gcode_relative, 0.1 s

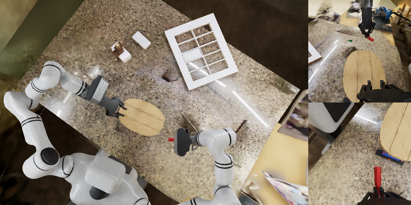R 301 -194 174, -20 20 -96, 87 49 -7, 9. L 285 95 224, 0 -73 -69, -99 -11 11, 27. Camera 292 -54 1163, 10 5 -99, 48 -88 1

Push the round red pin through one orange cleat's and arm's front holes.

T1 G91 G1 X-2.4 Y12.9 Z2.7 A0.2 B0.8 C-1.9 S0.0
T2 G91 G1 X-0.8 Y-2.9 Z1.4 A-0.5 B0.3 C0.2 S27.6
